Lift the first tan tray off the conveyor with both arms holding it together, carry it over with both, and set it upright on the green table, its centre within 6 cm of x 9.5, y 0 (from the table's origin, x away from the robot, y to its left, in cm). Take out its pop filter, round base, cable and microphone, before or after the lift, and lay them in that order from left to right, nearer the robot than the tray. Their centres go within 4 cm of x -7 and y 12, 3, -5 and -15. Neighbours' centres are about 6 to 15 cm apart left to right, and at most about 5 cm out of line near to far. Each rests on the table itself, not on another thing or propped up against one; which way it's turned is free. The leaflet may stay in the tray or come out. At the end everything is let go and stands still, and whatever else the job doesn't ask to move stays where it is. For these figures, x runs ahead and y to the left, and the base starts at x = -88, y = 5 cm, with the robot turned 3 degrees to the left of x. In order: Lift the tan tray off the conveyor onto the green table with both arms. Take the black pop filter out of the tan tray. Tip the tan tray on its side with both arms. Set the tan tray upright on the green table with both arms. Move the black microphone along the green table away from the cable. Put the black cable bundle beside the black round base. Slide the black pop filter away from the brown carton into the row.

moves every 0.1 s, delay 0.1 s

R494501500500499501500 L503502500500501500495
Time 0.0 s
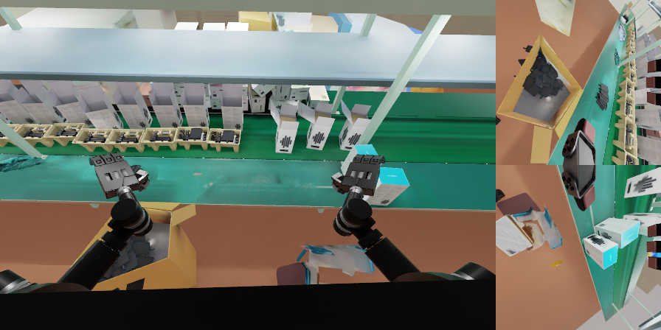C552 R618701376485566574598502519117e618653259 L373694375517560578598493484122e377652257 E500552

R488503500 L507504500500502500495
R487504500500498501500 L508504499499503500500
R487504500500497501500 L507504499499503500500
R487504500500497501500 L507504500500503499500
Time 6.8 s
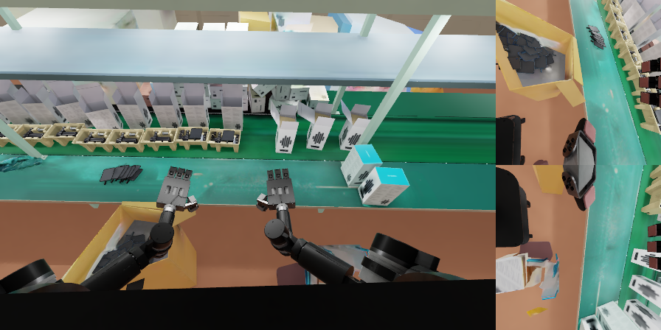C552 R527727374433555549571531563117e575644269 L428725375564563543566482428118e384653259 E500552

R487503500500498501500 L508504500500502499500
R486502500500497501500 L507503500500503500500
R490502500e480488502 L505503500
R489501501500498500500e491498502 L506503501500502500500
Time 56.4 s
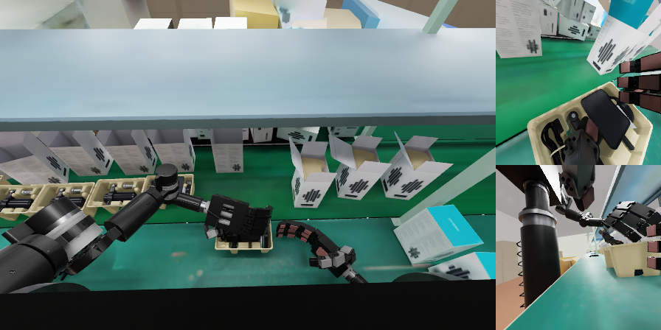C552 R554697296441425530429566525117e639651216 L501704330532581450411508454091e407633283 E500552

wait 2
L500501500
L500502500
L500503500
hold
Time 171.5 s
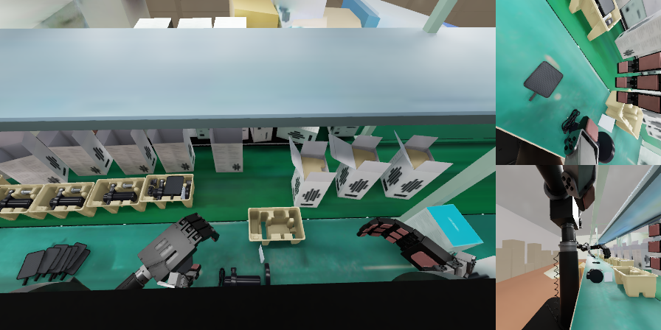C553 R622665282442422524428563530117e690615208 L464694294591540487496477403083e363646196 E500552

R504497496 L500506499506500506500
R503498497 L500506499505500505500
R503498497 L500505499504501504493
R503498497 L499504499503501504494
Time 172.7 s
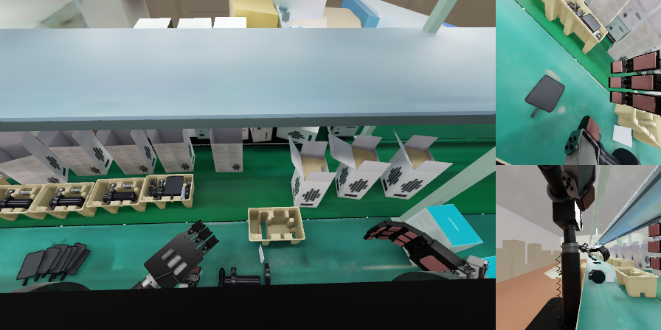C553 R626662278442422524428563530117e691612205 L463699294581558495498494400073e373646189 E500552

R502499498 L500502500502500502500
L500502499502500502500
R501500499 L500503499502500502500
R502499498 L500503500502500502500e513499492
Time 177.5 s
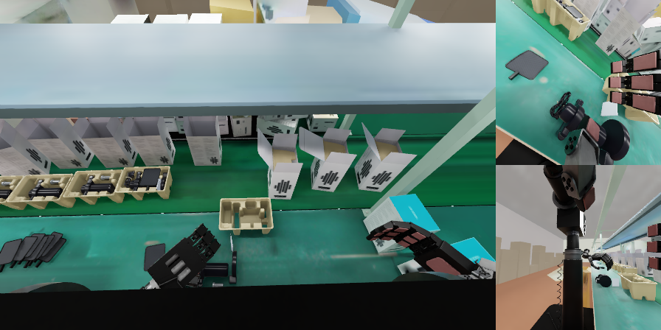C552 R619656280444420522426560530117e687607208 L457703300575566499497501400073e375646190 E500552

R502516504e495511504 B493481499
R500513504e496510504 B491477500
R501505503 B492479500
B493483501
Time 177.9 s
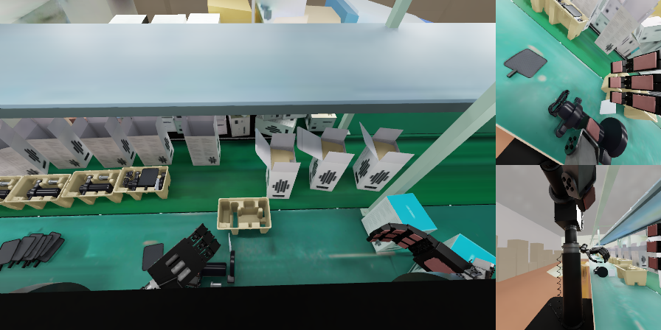C553 R624663282442422525429563532117e686612209 L460703302575566498496501400073e375646194 E500552

B496489501
B497494500
hold
hold
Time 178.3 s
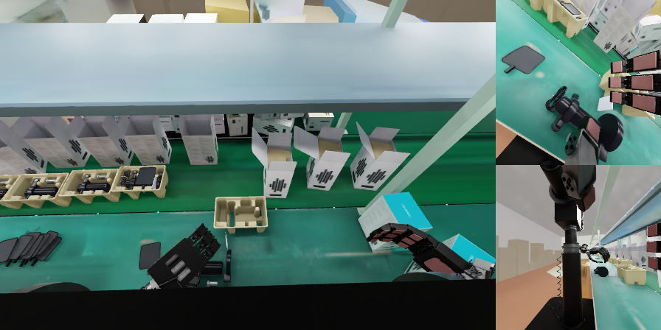C552 R622659282442422524429563531117e686609210 L458700300575566499497501400073e375643191 E500552

hold
R496499498
R493499495
R493499494
R492498494
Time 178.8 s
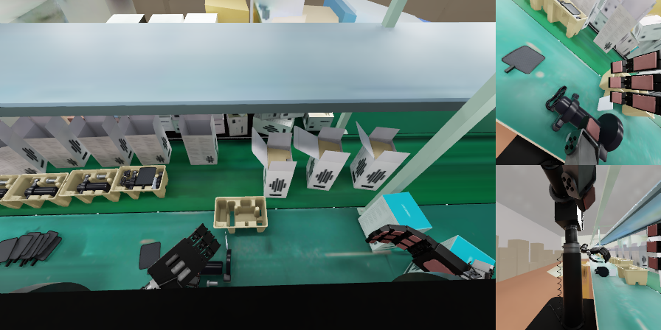C552 R620659280442422524429563531117e686607209 L458700300575566499497501400073e375643191 E500552

R492482494
R493466494
R498466495502499498500
R502471496503499496500
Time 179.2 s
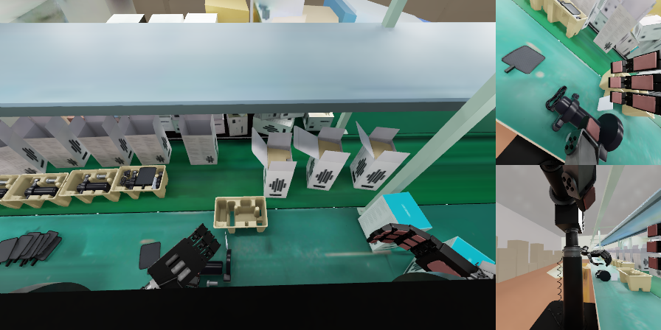C552 R617650278441422523429563531117e689600206 L458700300575566499497501400073e375643191 E500552

R508479497505498493500
R513487498507498491500
R514493501507498491500
R514498501506498492500
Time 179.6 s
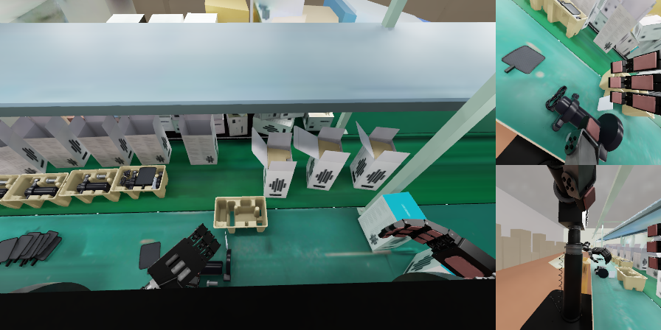C552 R620642277434427516435567535117e694589206 L458700300575566499497501400073e375643191 E500552

R514500502506498492500
R510500501504499494500
R510500501505499495500
R513500501506498494500
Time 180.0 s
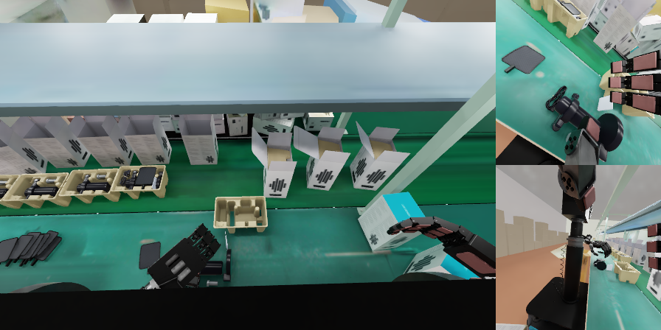C552 R626642278425434507442571540117e696585208 L458700300575566499497501400073e375643191 E500552

R514500502506498493500
R512501502505499493500
R512501502505499493500
R513501501506498493500
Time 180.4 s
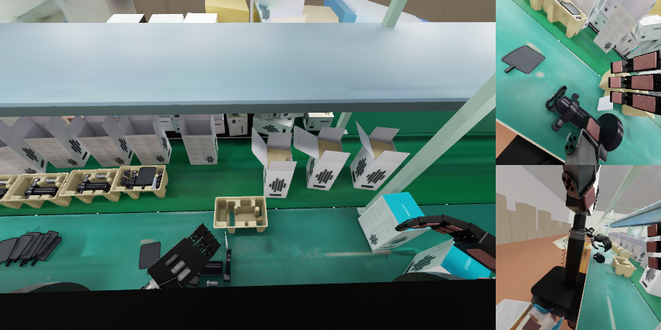C552 R631643278419441500447572545117e697582209 L458700300575566499497501400073e375643191 E500552

R513501502506498493500
R512500502505498493500
R512500501505498493500
R513501501506499493500
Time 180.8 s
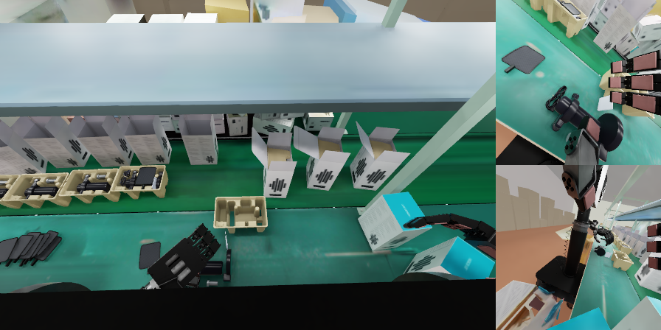C552 R637643279414450493454573550117e698580210 L458700300575566499497501400073e375643191 E500552

R513502502506499493500
R512501502505498494500
R512501502505498493500
R513503502506499493500
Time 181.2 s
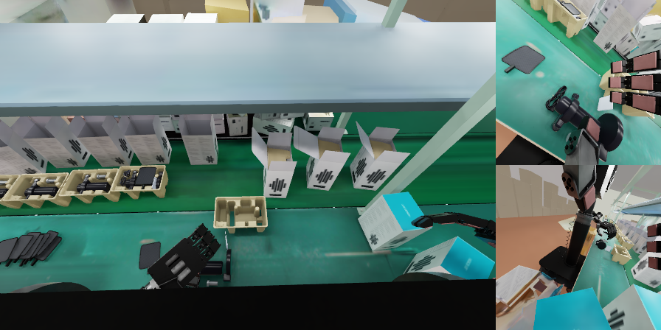C552 R643644279409462486461573556117e698577211 L458700300575566499497501400073e375643191 E500552

R513503501506499493500
R512503501505498493500
R512503501505498494500
R512504502506499493500
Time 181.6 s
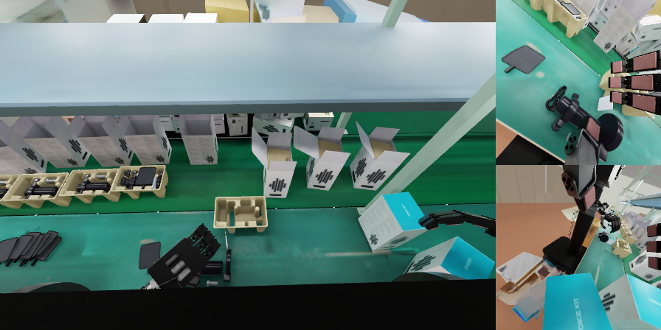C552 R648646280406473481467571562117e699575212 L458700300575566499497501400073e375643191 E500552

R512505502505499493500
R512505501505498494500
R507503501504499496500
R507503502503499496500
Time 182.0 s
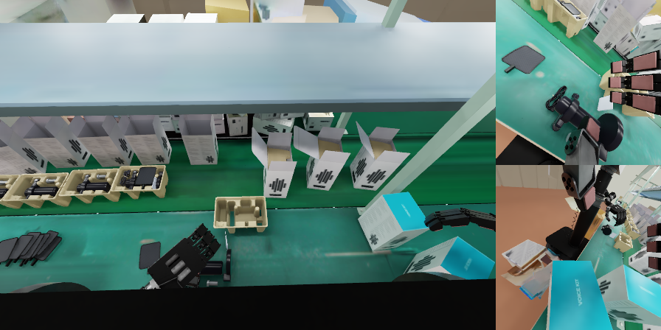C552 R653648281404484477472568567117e699575212 L458700300575566499497501400073e375643191 E500552

R511506501504498494500
R512506502505499494500
R511506502505499494500
R508504501504499495500
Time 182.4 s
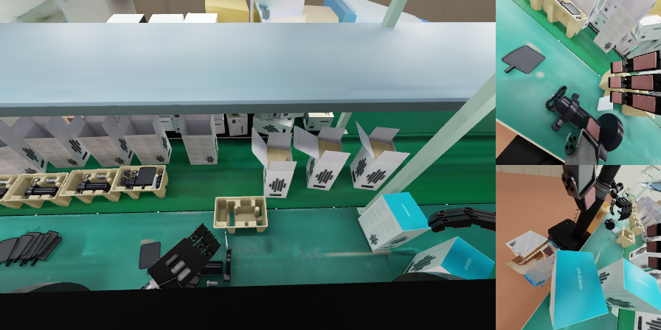C552 R658651281404494474477566572117e699575213 L458700300575566499497501400073e375643191 E500552

R508504501504499496500
R510506501505498494500
R511507501505499494500
R511506501505499494500
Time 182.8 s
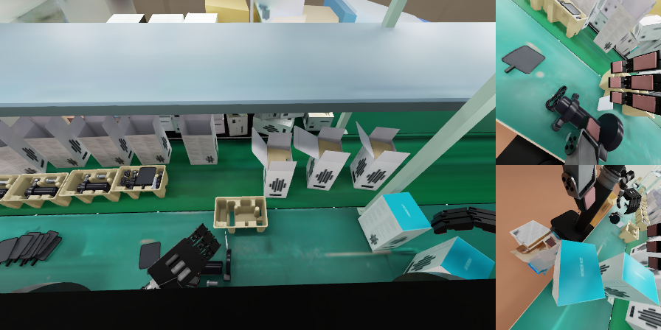C552 R662653282404504472481562576117e699575213 L458700300575566499497501400073e375643191 E500552

R508504501503499495500
R508504501503499496500
R511507501505498494500
R511507502505498494500
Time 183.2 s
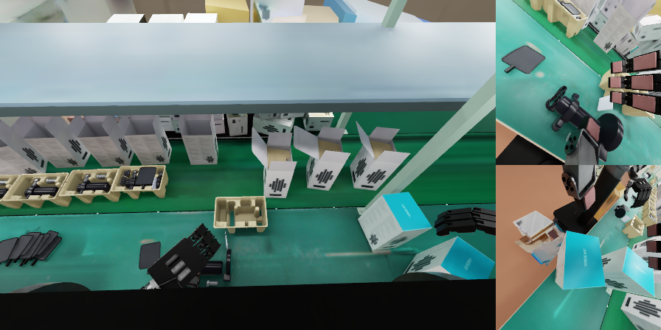C552 R667656282405514471484558580117e699575213 L458700300575566499497501400073e375643191 E500552

R511506502505499494500
R508505501504499496500
R507504500503499496500
R509505502504499495500
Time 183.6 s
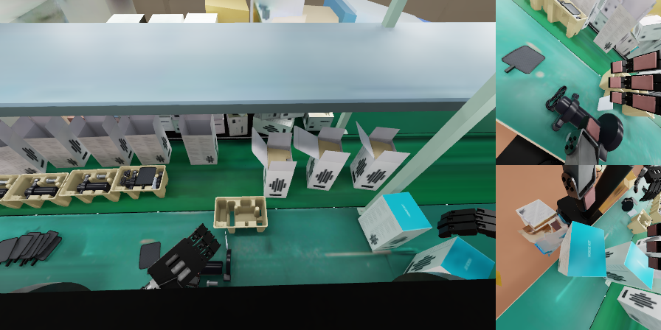C552 R671658282407522470486554583117e699577214 L458700300575566499497501400073e375643191 E500552

R508505501504499495500
R507505501504499496500
R507504500503499497500
R506503502503500496500
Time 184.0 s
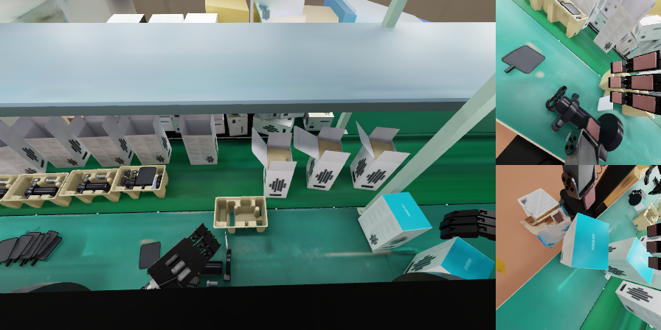C552 R674661283410531471489550586117e699577214 L458700300575566499497501400073e375643191 E500552

R504502501502500497500
R504502500501499498500
R505503500502499498500
R504503501502499498500
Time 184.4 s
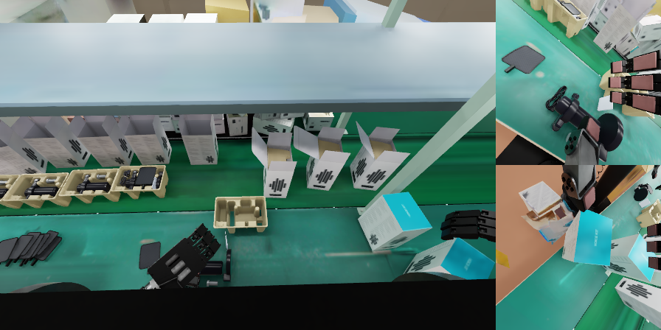C552 R677662283411536471491547588117e699577214 L458700300575566499497501400073e375643191 E500552

R503502501502499498500
R503502501502500498500
R503502500501500498500
R503501500
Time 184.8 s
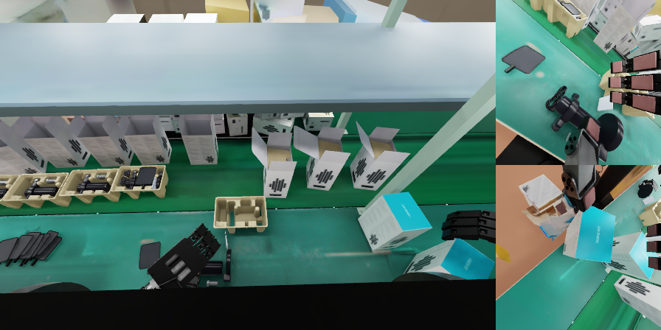C552 R679663284413540472491544589117e699577214 L458700300575566499497501400073e375643191 E500552

R503501500501500499500
R502501500502500498500
R501502500
R502501500
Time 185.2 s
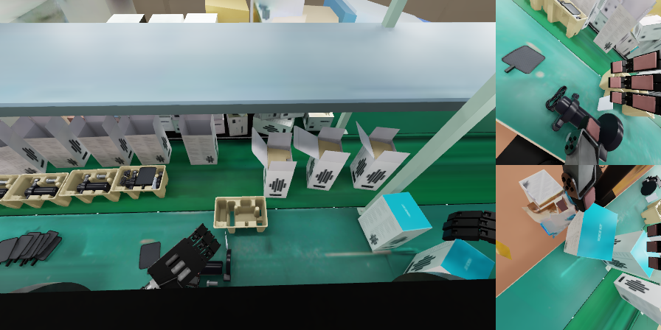C552 R680664284414543472492542590117e699577214 L458700300575566499497501400073e375643191 E500552

R502501501501499499500
R502501501
R502501500501500499500
hold
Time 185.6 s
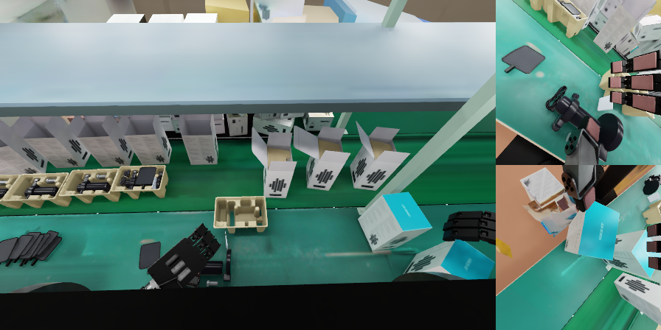C552 R681665284415544472492541591117e699578214 L458700300575566499497501400073e375643191 E500552

R501501500500500499500
R502501500501500499500
R502501500501499499500
R502501500
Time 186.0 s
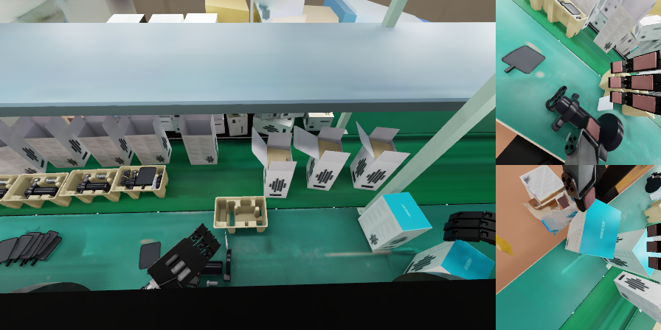C552 R682665284416546473492540591117e699578214 L458700300575566499497501400073e375643191 E500552

R501500501501500499500
hold
hold
hold
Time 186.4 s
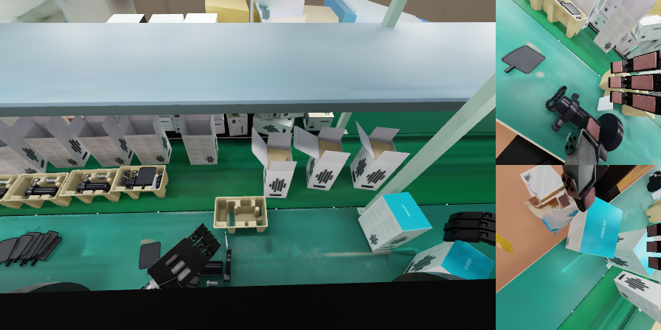C552 R682665284416547473493540591117e699578214 L458700300575566499497501400073e375643191 E500552

hold
R499506501
R498512502500498500500
R498513503
R498513504500498500500
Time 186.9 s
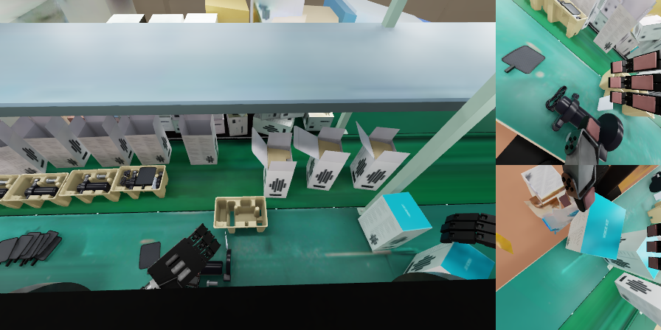C552 R682668284417547471491540591117e698581214 L458700300575566499497501400073e375643191 E500552

R498512503
R498510504
R498508501500499500500
R499507500
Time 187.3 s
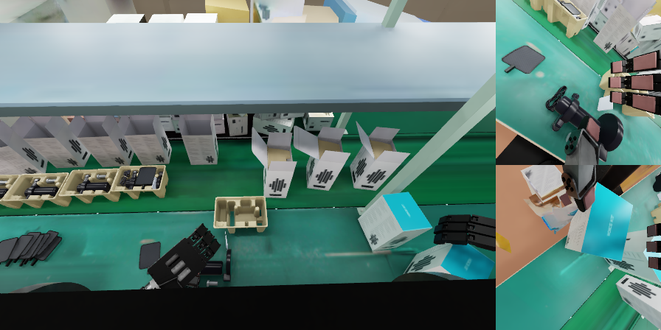C552 R681674286417547469489540591117e697588216 L458700300575566499497501400073e375643191 E500552

R500508501
R499508501
R499506501
R500506500
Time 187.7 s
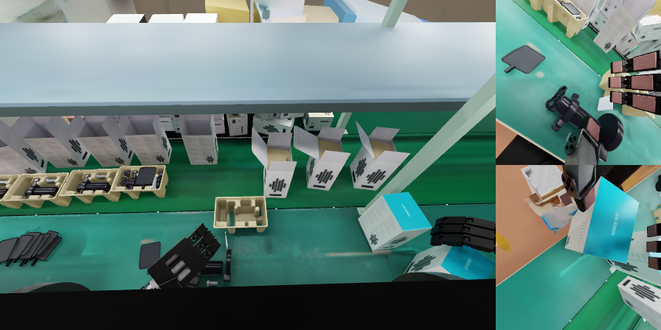C552 R681677286417547469489540591117e696592218 L458700300575566499497501400073e375643191 E500552

R500506500
R500505501
R500505500
R499505500
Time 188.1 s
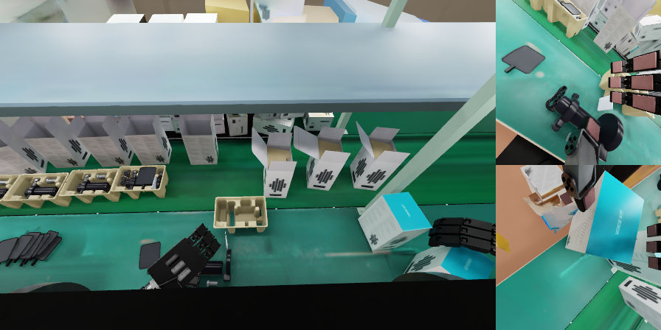C552 R681679286417547469489540591117e695594218 L458700300575566499497501400073e375643191 E500552

R499504500
R500503500
R500502500
R500502501
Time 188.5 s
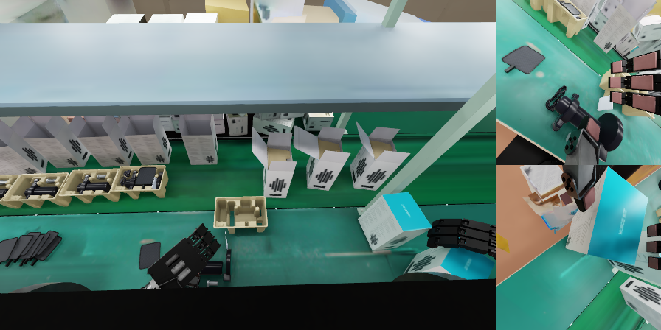C552 R681681286417547469489540591117e695596219 L458700300575566499497501400073e375643191 E500552

R500503500
R499503500
R500503500
R500502500
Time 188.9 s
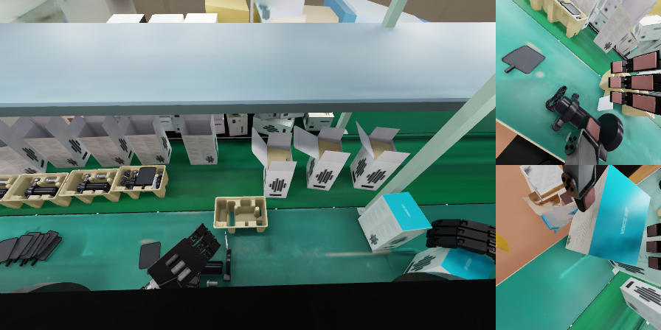C552 R681682286417547469489540591117e694597219 L458700300575566499497501400073e375643191 E500552

R500502501
R500502500
R499502500
R500503500
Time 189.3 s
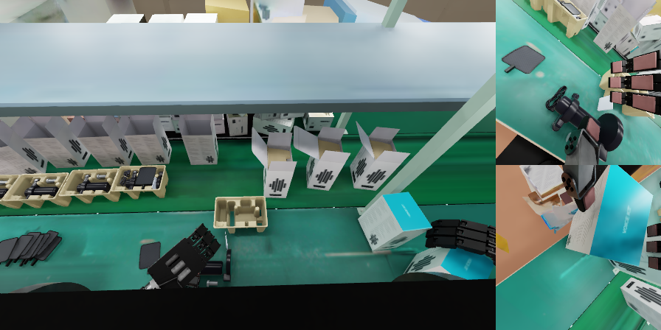C552 R681683286417547469489540591117e694598220 L458700300575566499497501400073e375643191 E500552

R500503500
R499502500
R500502500
hold
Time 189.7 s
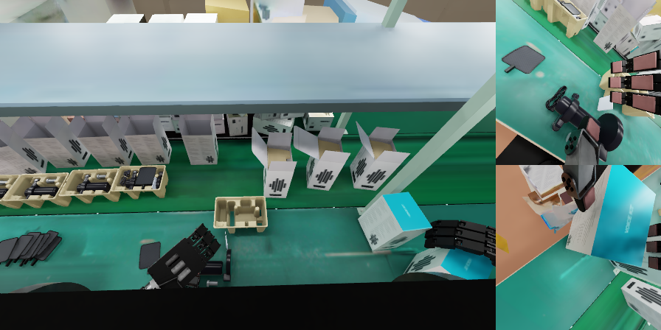C552 R681684286417547469489540591117e694599220 L458700300575566499497501400073e375643191 E500552

hold
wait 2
R499500501500500500495
R498500502500500500495
R498500502
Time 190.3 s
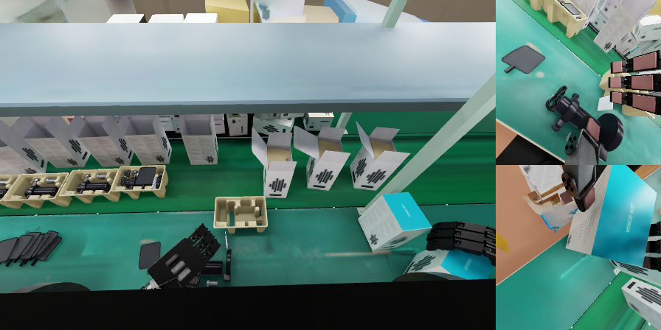C552 R680684286417547469489540591112e694599221 L458700300575566499497501400073e375643191 E500552

R499500502
R499499502500500500494
R498499502501500500494
R498500502
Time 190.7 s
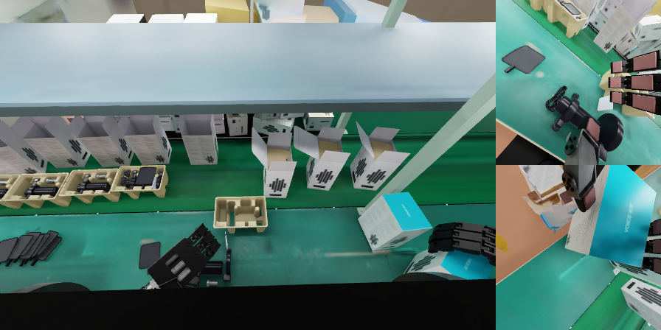C552 R680684287418547469489540591105e694599220 L458700300575566499497501400073e375643191 E500552

R499500502
R498500502500500500493
R498500502500500500493
R499499502500500500493
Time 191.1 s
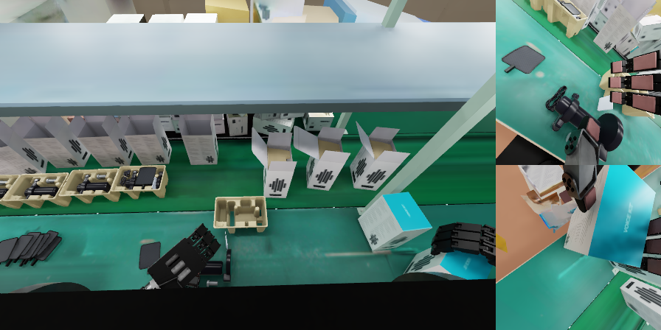C552 R679684287418547469489540591098e694599220 L458700300575566499497501400073e375643191 E500552

R499499503500500500492
R499500502
R499500501500500500489
R500500501500500500489
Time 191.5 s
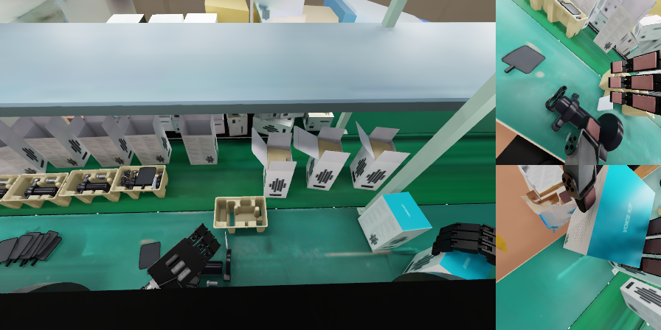C552 R679684288417547469489540591090e694599220 L458700300575566499497501400073e375643191 E500552

hold
hold
hold
hold
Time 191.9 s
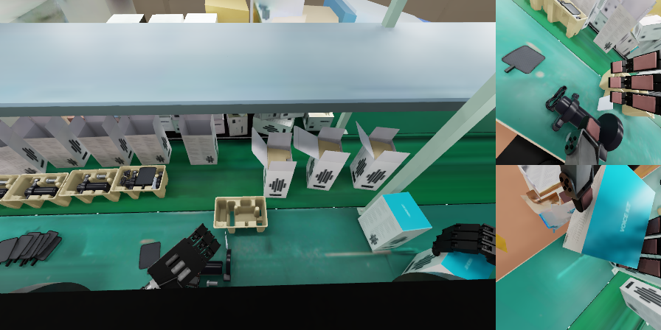C552 R679684288418547469489540591080e694599221 L458700300575566499497501400073e375643191 E500552

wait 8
R500500500500500500493
R500500500500500500493
R500499500
R500499500
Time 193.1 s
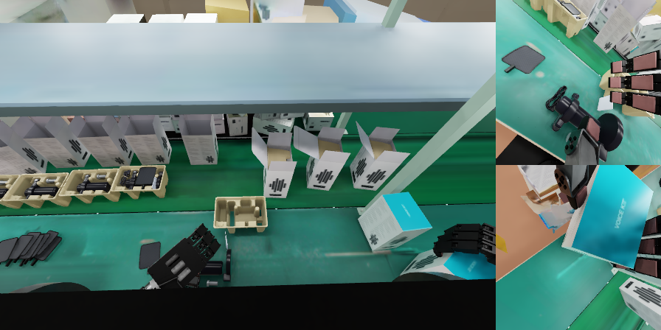C552 R678684288417547469489540591071e694599220 L458700300575566499497501400073e375643191 E500552

hold
hold
R500498500
R500497500
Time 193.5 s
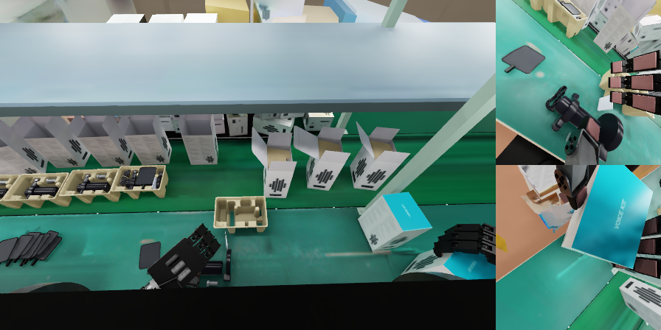C552 R678683288418547469489540591072e694598220 L458700300575566499497501400073e375643191 E500552

R500497500
R500497500
R500498500
R500498500
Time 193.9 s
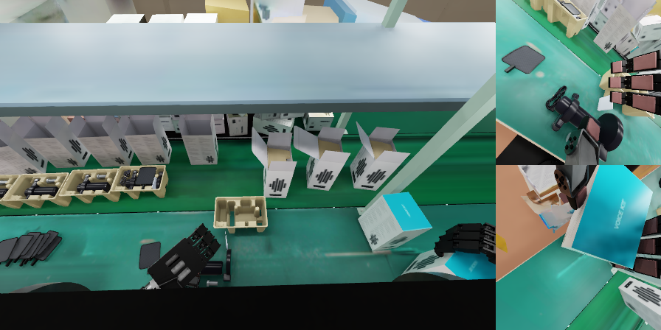C552 R679682288418547469489540591072e694597220 L458700300575566499497501400073e375643191 E500552

R500497500
hold
hold
hold
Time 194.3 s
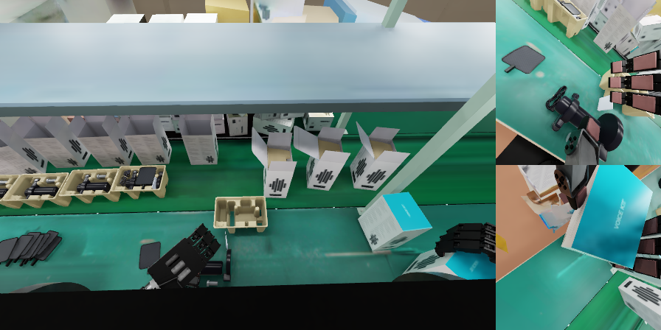C552 R679682288418547469489540591072e695596219 L458700300575566499497501400073e375643191 E500552

hold
R498499502499504500500
R496499503499508500500
R495499500499508500500
R495499501499509500500
R495498501499509500500
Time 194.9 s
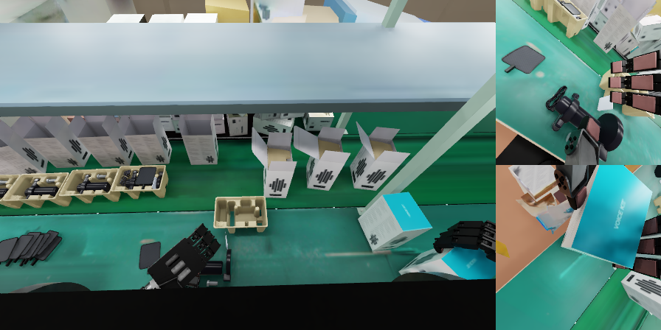C552 R677681290415547477498540591072e695592215 L458700300575566499497501400073e375643191 E500552

R496499500498508501500
R495500501499509501500
R494500503499510500500
R495500499498507500500
